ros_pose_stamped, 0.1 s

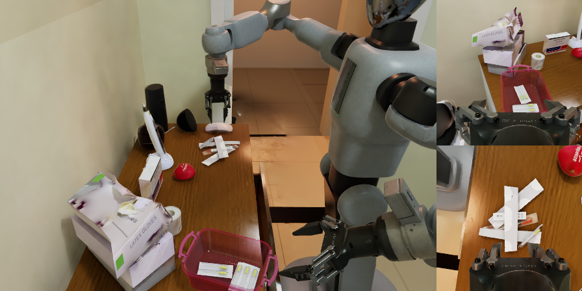R 445 -215 115, 0 0 -100, 99 16 0, 46. L 308 455 177, 76 -32 -56, -40 -92 -1, 102. Camera 429 884 665, 1 -86 -51, -100 -1 0
right_pose: {position: {x: 0.4449, y: -0.2149, z: 0.1152}, orientation: {x: -0.648, y: -0.762, z: 0.000, w: 0.002}}
right_gripper: {position: 0.0456}
left_pose: {position: {x: 0.3084, y: 0.4554, z: 0.1772}, orientation: {x: 0.863, y: -0.182, z: 0.462, w: 0.090}}
left_gripper: {position: 0.1018}

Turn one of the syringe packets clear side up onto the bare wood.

right_pose: {position: {x: 0.4444, y: -0.2039, z: 0.0934}, orientation: {x: -0.647, y: -0.761, z: 0.026, w: 0.038}}
right_gripper: {position: 0.0447}
